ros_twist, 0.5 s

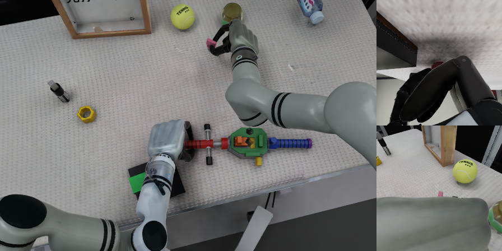R 594 -105 56, 43 74 -52, 84 -54 -8, 7, tips -13 100 102, -31 110 130, -29 87 77, -41 86 60, -60 81 54. L 353 3 11, -13 -73 -67, 99 -17 -1, 20, tips 16 96 109, 41 113 136, 36 84 80, 49 85 63, 64 81 53. Camera 154 62 770, 31 -8 -95, -22 -98 0

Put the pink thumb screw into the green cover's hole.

right_twist: {linear: {x: -0.058, y: -0.009, z: 0.008}, angular: {x: 0.00, y: -0.05, z: 0.39}}
right_gripper: {position: 0.000}
right_thumb: {thumb_x: 0.000, thumb_y: 0.000, thumb_z: 0.000}
right_index: {index_x: 0.000, index_y: 0.000, index_z: 0.000}
right_middle: {middle_x: 0.000, middle_y: 0.000, middle_z: 0.000}
right_ring: {ring_x: 0.000, ring_y: 0.000, ring_z: 0.000}
right_little: {little_x: 0.000, little_y: 0.000, little_z: 0.000}
left_twist: {linear: {x: 0.000, y: 0.000, z: 0.000}, angular: {x: 0.00, y: 0.00, z: 0.00}}
left_gripper: {position: 0.000}
left_thumb: {thumb_x: 0.000, thumb_y: 0.000, thumb_z: 0.000}
left_index: {index_x: 0.000, index_y: 0.000, index_z: 0.000}
left_middle: {middle_x: 0.000, middle_y: 0.000, middle_z: 0.000}
left_ring: {ring_x: 0.000, ring_y: 0.000, ring_z: 0.000}
left_little: {little_x: 0.000, little_y: 0.000, little_z: 0.000}
